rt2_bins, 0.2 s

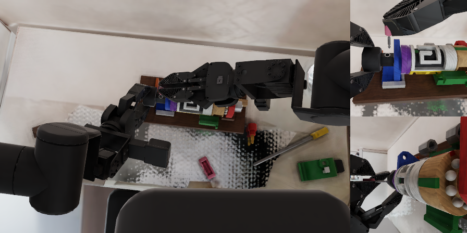R 341 75 132, 2 86 -51, -100 3 2, 10. L 339 125 67, 68 -27 -68, -70 1 -71, 44. Camera 135 36 855, 21 2 -98, 9 -100 0

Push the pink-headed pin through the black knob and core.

0 128 128 124 128 128 128 255 128 128 128 128 128 128 255
